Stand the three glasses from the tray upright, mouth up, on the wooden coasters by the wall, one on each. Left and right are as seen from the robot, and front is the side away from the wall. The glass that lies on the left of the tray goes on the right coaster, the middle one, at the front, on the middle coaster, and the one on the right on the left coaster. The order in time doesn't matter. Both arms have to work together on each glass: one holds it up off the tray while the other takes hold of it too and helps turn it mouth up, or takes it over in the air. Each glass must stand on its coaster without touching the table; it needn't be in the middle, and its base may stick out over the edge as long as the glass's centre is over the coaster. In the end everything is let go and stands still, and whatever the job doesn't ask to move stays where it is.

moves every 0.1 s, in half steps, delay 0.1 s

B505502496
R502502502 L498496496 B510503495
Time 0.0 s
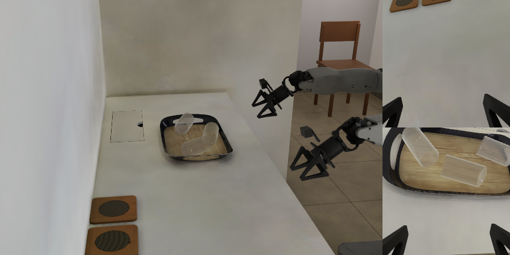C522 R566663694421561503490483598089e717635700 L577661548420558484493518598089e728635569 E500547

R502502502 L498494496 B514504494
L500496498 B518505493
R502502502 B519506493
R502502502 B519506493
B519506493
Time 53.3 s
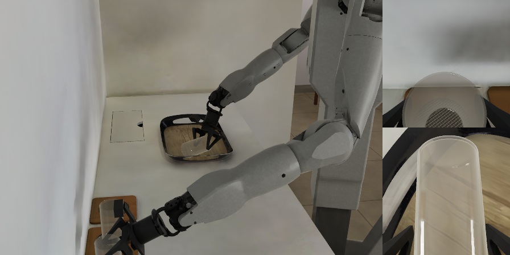C522 R508696673464579451439519577071e617603737 L442679479411544489488500599077e587623523 E500547

R500498502500500500487 L500504502
R500500502500500500486 L502504502
R500500500500500500486
hold
R500488502 L513496502
R500478502 L525488503
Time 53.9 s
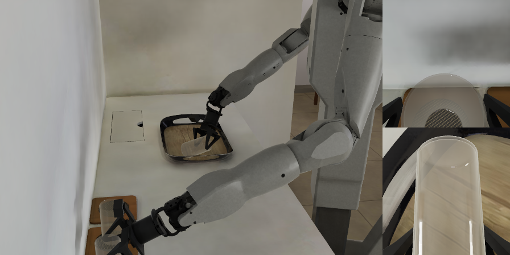C522 R508696673464579451439519577065e617603738 L442679479411544489488500599089e588623523 E500547

R497460496496502501490 L548478507
R496446491492502499490 L568480506
R491448496494502499490 L564484502
R493458483489502496490 L560484507498502500500
R493460465480502493490 L557478514494504503500
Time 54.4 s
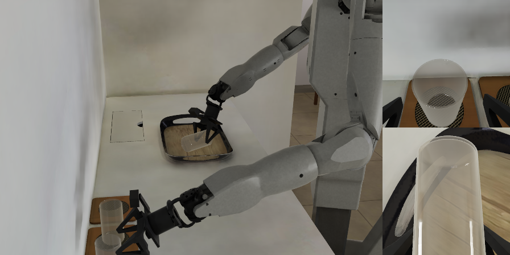C522 R508688671465578448439523576065e617602740 L452674482411544490489501599089e601626522 E500547

R491460449476502492490 L544470527484512511500
R490462445477504494490 L532482531477516517500
R490466435477502494490 L527484538473520517500
R493468432474502493490 L526482550473520517500
R492468436476502492490 L523472549473522517500
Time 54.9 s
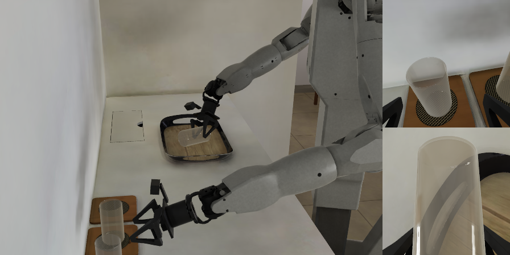C522 R506679660467569436443540572065e616603737 L461668489405532494499516599089e614628520 E500547

R491468439476502492490 L524472544473520519500
R493470440476502492490 L524472544471520520500
R495470438476502492490 L524474544471520518500
R495470440476502490490 L525478548473520517500
R495470438476502490490 L523472545473520519500
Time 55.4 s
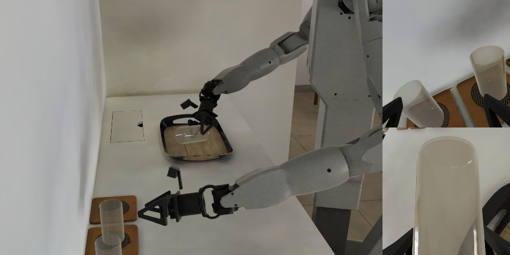C522 R504671646471558424447557563065e613607732 L466662502401516506512540591089e623626517 E500547

R491468441476502492490 L523472547471520520500
R493468438474502493490 L523474549471522518500
R495468438474502493490 L523474549473520517500
R495470440476504492490 L523472547473520519500
R495470440476502492490 L523472549473520519500
